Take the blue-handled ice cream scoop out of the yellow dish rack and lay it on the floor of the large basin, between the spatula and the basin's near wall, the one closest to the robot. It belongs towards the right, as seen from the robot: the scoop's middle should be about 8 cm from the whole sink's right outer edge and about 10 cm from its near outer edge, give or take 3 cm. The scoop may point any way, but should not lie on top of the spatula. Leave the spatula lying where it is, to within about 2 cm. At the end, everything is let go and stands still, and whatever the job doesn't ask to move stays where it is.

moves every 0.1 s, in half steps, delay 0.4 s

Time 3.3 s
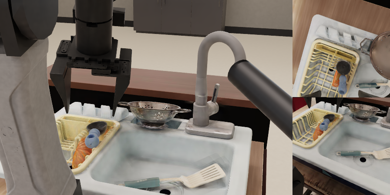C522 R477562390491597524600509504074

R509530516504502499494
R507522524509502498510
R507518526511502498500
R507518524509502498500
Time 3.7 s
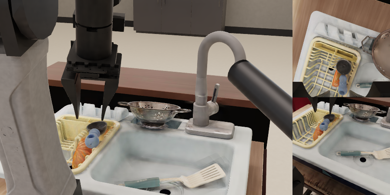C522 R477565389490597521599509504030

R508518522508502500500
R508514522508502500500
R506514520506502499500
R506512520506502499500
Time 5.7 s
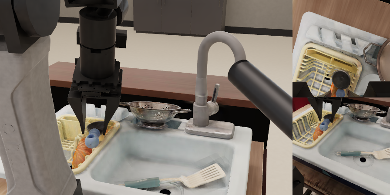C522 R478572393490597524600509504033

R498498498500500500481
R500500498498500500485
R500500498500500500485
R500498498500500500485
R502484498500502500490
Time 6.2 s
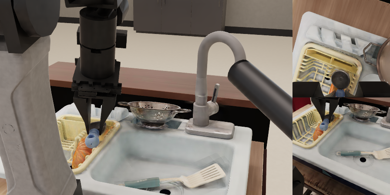C522 R478572393490597524600509504016

R505468497500504498490
R515450489500516498490
R525436485501528496490
R540440471501542494490
R547450460502550492490
R548466453500554492490
R548476454498554491490
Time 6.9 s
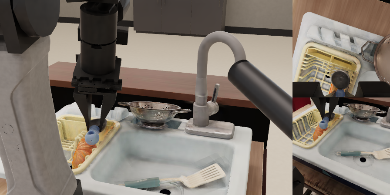C522 R478569392491597524600509501016

R547488456498556491490
R547496458497556493490
R545504456497556493490
R543506458497556493490
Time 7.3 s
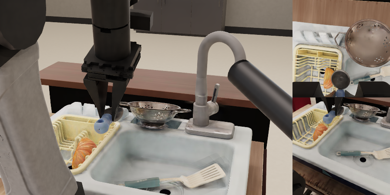C522 R485562387499596528597507478016

R542508462497556493490
R545508466500556492490
R547510469500558492490
R549512471502558490490
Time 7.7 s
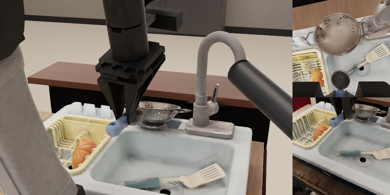C522 R493562380511596527586505449016

R552516474502558488490
R554518474502556488490
R558526477502556488490
R561532480505556487490
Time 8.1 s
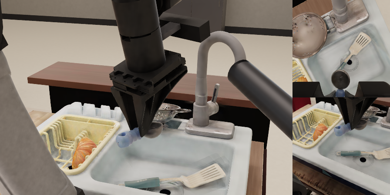C522 R498564375518596521571503429016

R562546486505550487490
R561550492505544487490
R557548499505534487490
R549544508504522489490
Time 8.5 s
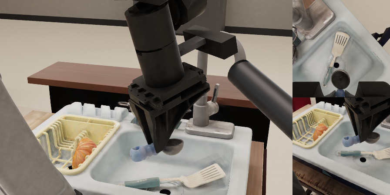C522 R505568369526596514548500412016

R542538513504514491490
R536532513502508492490
R530526512502506492490
R526522511502504492490
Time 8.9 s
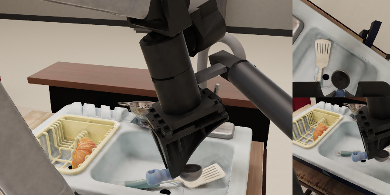C522 R511576366530595509529499404016

R523520507501504494490
R521518506501504494490
R519518506
R517518507
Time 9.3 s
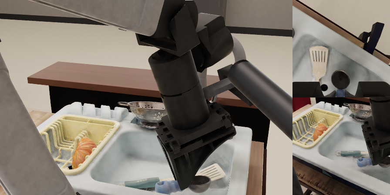C522 R514582367532594509526500404016

R515514505
R513510505
R512506502
R510504502
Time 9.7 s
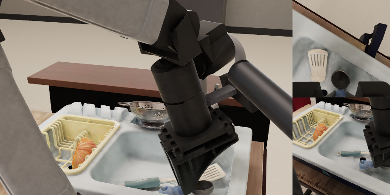C522 R515585368533594509526500403016

R508504500
R506504499
R506504499
R504502499
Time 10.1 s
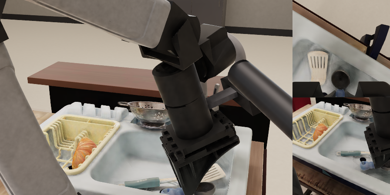C522 R516586369534594510526501403016

hold
hold
hold
hold
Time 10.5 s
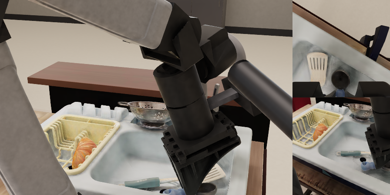C522 R517586369534593509525500403016

hold
R500500500500500500518
R500500500500500500518
R500500500500500500517
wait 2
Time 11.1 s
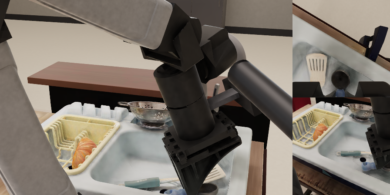C522 R517586369535593508525500403016

hold
R500488500
R498476500
R494446501
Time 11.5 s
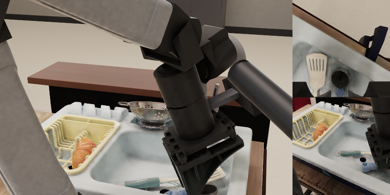C522 R517586369535593508525500403033

R492418500
R481392502500500498540
R466384497500500500540
R453404491497498504528
R450426484495500505506
R459460480493502507500
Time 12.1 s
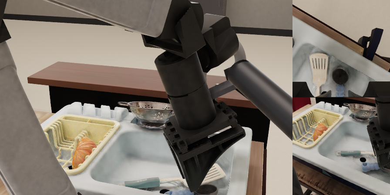C522 R518580369535593508524500403039

R471478482495502507500
R483486484
R490484490
R493484495
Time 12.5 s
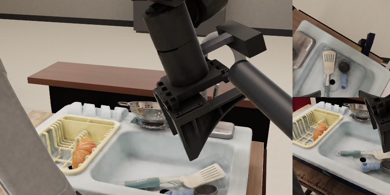C522 R514566371537592510525501403074

R494484499
R496484499
R498488500
R498494500
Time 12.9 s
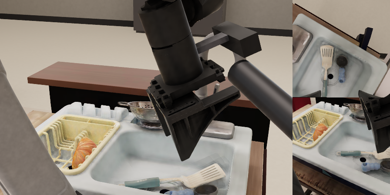C522 R512566369534594507524499403074

hold
hold
hold
hold
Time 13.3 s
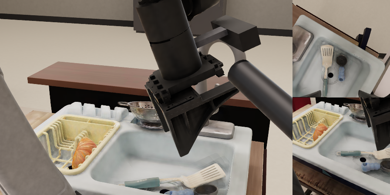C522 R511564368535593508524500403074

hold
hold
hold
hold
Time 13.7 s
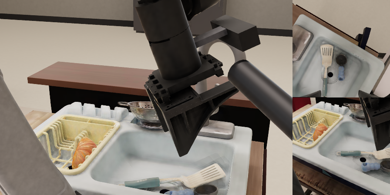C522 R511563368535593508524499403074

hold
hold
hold
hold
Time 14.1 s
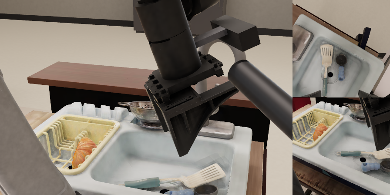C522 R511563368535593508524499403074

hold
hold
hold
hold
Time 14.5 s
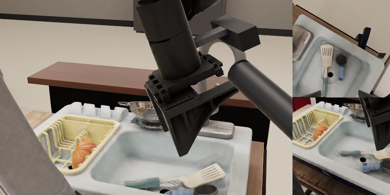C522 R511563368535593508524499403074

done
